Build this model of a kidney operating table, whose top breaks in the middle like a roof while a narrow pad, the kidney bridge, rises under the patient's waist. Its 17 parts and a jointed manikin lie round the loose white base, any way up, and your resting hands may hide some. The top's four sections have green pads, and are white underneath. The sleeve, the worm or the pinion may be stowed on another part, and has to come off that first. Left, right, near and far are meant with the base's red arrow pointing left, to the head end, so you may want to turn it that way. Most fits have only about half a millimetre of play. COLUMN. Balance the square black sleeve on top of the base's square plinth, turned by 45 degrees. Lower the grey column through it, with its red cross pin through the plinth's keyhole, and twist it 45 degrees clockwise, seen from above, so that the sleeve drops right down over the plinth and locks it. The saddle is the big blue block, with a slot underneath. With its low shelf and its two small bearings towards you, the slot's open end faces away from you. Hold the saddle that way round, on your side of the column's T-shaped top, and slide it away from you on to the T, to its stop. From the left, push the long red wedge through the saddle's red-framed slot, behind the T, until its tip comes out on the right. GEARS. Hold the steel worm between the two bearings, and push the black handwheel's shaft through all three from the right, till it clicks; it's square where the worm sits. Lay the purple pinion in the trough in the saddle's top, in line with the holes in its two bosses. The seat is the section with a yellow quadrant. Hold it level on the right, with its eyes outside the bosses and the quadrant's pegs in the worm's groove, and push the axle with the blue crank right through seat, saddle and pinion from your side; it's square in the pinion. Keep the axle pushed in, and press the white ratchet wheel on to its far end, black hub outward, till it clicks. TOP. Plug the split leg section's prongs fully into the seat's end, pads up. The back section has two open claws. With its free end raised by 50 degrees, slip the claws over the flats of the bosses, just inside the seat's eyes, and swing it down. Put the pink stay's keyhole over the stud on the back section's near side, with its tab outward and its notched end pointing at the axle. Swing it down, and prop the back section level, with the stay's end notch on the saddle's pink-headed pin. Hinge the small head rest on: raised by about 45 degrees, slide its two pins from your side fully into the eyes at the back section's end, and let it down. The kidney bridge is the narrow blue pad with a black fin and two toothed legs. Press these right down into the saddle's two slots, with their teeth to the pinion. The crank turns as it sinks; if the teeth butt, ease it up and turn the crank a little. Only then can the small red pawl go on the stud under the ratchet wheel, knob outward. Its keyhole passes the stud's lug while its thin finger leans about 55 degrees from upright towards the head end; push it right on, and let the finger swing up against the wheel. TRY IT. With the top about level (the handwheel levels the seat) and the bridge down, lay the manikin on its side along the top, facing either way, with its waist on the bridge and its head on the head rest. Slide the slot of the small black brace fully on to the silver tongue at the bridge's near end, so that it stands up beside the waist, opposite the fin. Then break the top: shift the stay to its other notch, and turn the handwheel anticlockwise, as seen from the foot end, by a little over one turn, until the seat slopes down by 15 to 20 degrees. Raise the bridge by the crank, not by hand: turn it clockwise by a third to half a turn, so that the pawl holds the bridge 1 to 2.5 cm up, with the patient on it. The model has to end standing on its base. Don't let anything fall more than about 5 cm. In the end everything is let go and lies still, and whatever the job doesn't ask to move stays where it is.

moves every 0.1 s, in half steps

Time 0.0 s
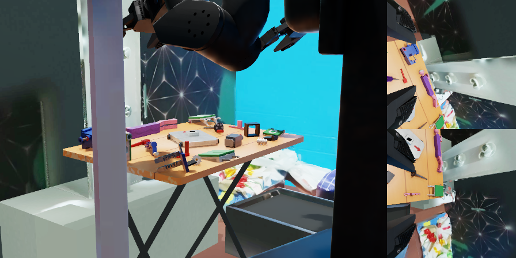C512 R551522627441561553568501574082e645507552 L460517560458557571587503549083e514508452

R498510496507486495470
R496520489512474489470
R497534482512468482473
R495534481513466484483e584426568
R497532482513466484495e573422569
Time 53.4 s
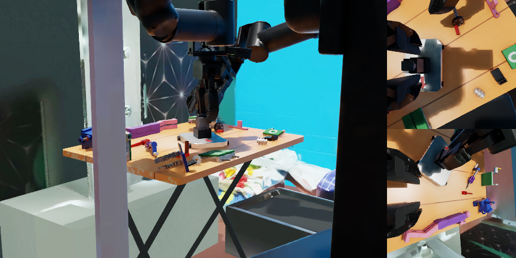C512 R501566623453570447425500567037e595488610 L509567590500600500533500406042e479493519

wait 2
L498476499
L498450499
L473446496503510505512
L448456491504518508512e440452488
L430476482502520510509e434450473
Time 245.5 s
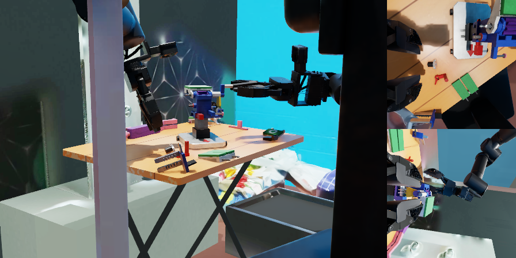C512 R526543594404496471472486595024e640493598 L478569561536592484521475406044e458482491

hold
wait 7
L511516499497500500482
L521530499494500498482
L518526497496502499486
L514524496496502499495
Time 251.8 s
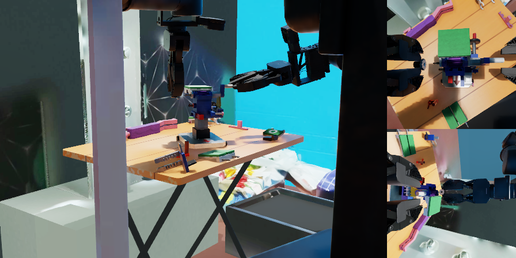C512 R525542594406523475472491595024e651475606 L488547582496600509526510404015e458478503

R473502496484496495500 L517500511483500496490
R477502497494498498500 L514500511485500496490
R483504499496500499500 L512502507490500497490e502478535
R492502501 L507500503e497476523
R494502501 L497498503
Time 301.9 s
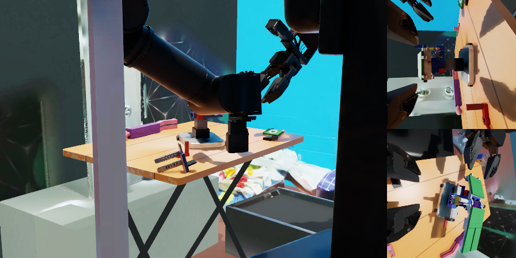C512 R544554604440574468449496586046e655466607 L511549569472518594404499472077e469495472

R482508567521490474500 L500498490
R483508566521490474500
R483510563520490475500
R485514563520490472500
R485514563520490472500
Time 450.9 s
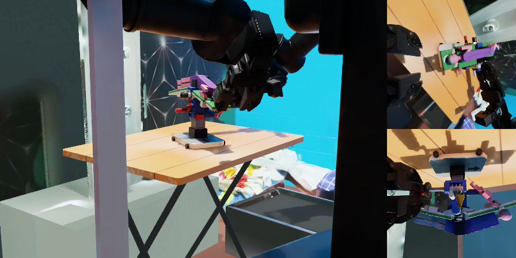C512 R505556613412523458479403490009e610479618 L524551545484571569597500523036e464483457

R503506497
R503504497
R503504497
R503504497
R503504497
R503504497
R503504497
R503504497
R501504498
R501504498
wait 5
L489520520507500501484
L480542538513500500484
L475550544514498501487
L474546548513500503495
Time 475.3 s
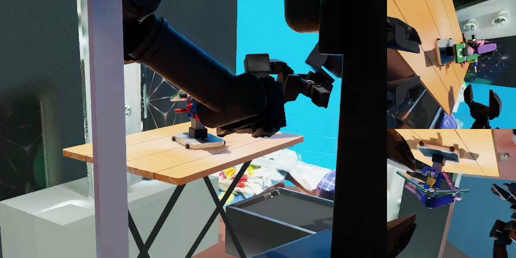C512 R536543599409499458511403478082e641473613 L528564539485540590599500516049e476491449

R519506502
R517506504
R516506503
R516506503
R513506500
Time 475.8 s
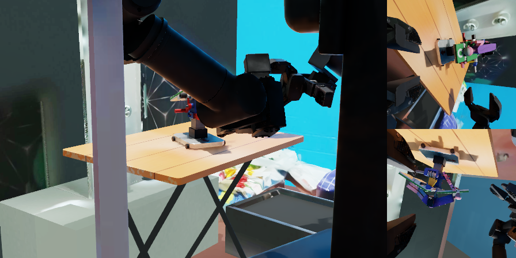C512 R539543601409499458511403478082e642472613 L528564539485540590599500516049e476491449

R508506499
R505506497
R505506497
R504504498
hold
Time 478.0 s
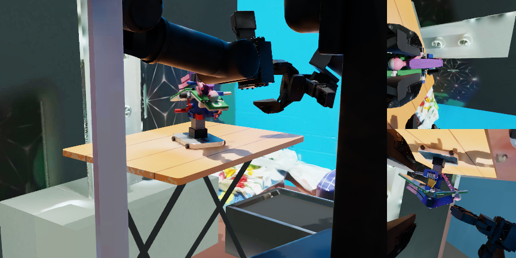C512 R540544600409500458510403478082e642472613 L511534570462521590592500539037e475495458

L492496517
L492496517503498500500e511508499
L490496515503496500500e513508497
L493498512
L497498507
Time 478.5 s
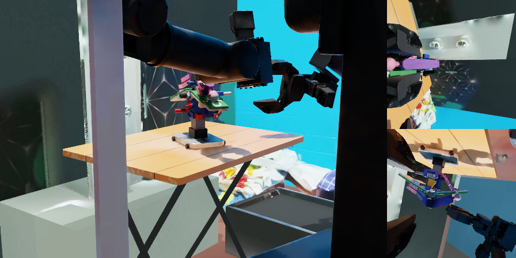C512 R540544600409500458510403478082e642472613 L510533573460519590591500541037e476496458

L497500503
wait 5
L492504517
L486506527
L485504529501502498500
L490502522
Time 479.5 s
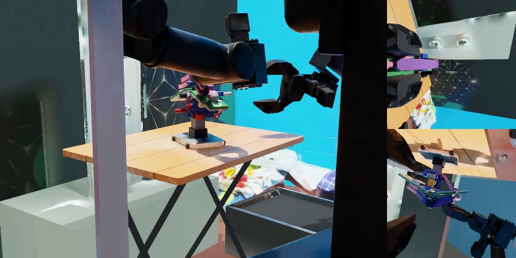C512 R540544600409500458510403478082e642472613 L508535578461520590591499540037e476497461

L491502518
L495500516
L495500509
L495500509
L496502512
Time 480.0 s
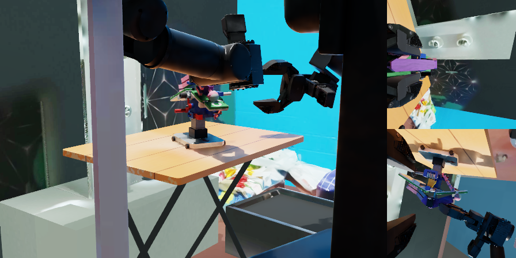C512 R540544600409500458510403478082e642472613 L506535581461520590592499540037e476497462

L494500513
L494500513
L497500507502500501463
L499500504502500501463
L500500503500500500472
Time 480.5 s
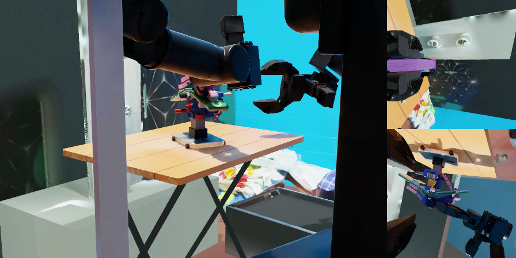C512 R540544600409500458510403478082e642472613 L505535583460519590591499540024e476498463

L500500500500500500476
L500498500500500500476
L500498500500500500476
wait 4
L501498498
L501496496
L503498493
L505500491
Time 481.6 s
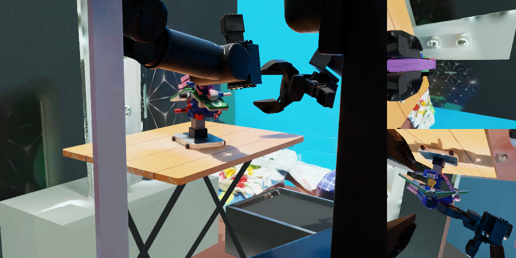C512 R540544600409500458510403478082e642472613 L505535582460519590591499541024e476498463

L506502489
L506502489
L505502494
L504502495
L503502497
L503502497
L503502497
L503502497
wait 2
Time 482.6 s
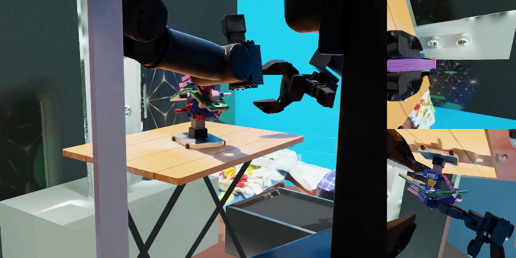C512 R540544600409500458510403478082e642472613 L506535581460519590591499541024e476498462

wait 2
L500500500500500500514
L500500500500500500513
L500500500500500500511
L500500500500500500505
hold
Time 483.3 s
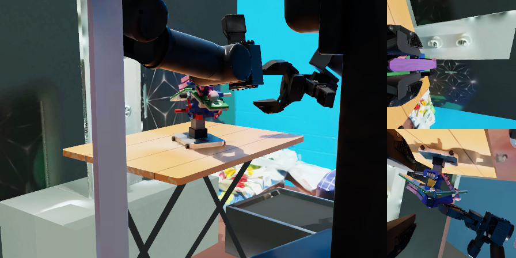C512 R540544600409500458510403478082e642472613 L506535581460519590591499540035e476498462

hold
hold
hold
L512494476
L522490451
L530488440498502499524
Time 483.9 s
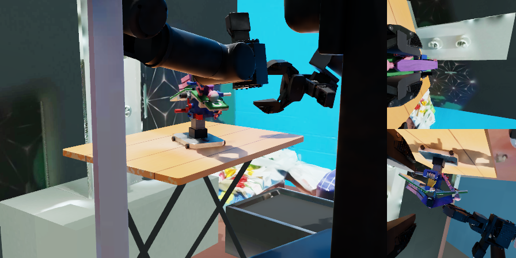C512 R540544600409500458510403478082e642472613 L509533575460519590591499541038e476496459

L530484440498502499524
L528478443500500500519
L524478450500500500508e510488462
L521482461e510488465
L509490479
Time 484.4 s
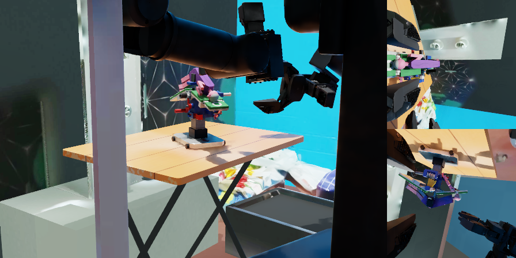C512 R540544600409500458510403478082e642472613 L514529562461519590592499540060e477493451

L507490485
L505488484
L509490482
L508492483
L507492488e511494480
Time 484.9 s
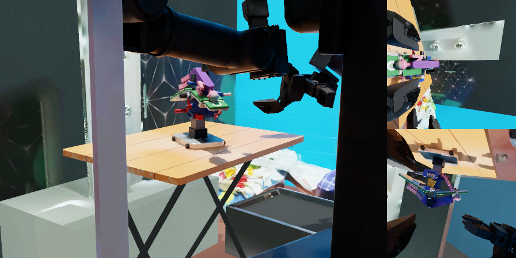C512 R540544600409500458510403478082e642472613 L516526559460519590591499540060e477491448

L506494489e512494479
L503494490
L505492491
L503492493
L504496495
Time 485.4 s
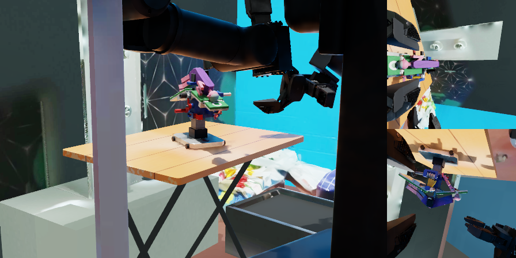C512 R540544600409500458510403478082e642472613 L517525556460519590591499540060e479490445

hold
hold
hold
hold
hold
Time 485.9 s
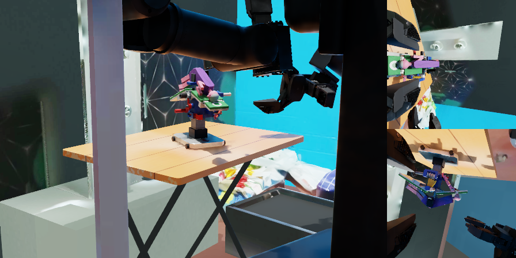C512 R540544600409500458510403478082e642472613 L517525556460519590591500540060e479490445

hold
hold
hold
hold
hold
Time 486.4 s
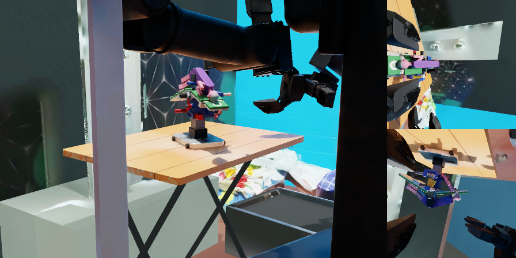C512 R540544600409500458510403478082e642472613 L517525556460519590591500540060e479490445

hold
hold
hold
hold
hold
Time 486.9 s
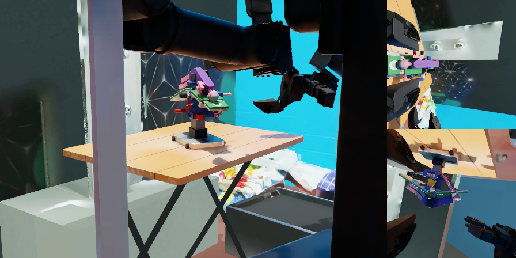C512 R540544600409500458510403478082e642472613 L517525556460519590591500540060e479490445

done
